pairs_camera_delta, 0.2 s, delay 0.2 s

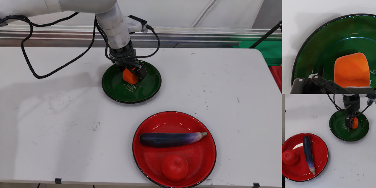R -36 -73 836, 17 45 87, 80 46 -39, 88. Camera 627, -1 -63 -77

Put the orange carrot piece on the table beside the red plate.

position x=+1 y=+3 z=+4 rotation rx=+0.1 ry=+0.0 rz=+0.0 grip=-72
